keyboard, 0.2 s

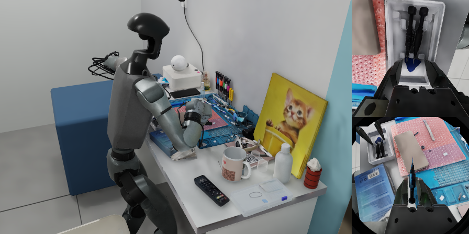R 77 676 1141, -16 72 67, 99 11 12, 14. L -91 725 1300, 12 96 -26, -90 -1 -44, 48. Camera 739, 0 49 87, 100 0 0

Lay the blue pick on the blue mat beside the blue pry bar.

R> x14 L> d1 r2 w3
